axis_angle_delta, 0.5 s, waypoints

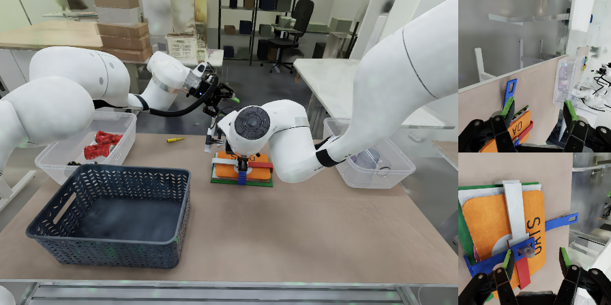R 532 -53 74, 66 -4 -75, 74 -5 67, 70. L 750 -19 132, 3 -86 -50, 2 -50 86, 70. Camera -82 23 555, 79 -4 -61, -1 -100 5

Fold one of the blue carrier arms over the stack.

right position: -0.8 0.1 0.6; rotation: 0.62 -0.25 0.75 0.3; gripper: 7.0
left position: -0.1 0.1 -1.0; rotation: 0.90 -0.11 -0.41 0.1; gripper: 7.0
